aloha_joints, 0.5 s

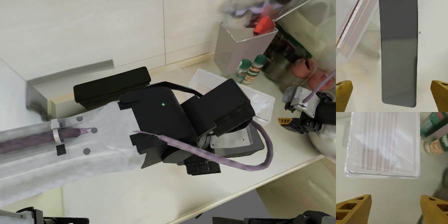R joints -24 85 49 -32 -34 -90, 322 -351 86, 51 39 -76, 84 -39 37, 57. L joints -65 104 89 -48 -7 21, 207 -85 149, 30 -35 -89, -95 -15 -27, 93. Camera 55 -6 546, 49 2 -87, 1 -100 -1
[-1.136, 1.818, 1.549, -0.838, -0.125, 0.361, 0.99, -0.425, 1.484, 0.857, -0.565, -0.601, -1.562, 0.61]

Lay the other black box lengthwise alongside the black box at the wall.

[-1.159, 1.926, 1.603, -0.844, -0.104, 0.338, 0.99, -0.425, 1.484, 0.857, -0.565, -0.601, -1.562, 0.59]
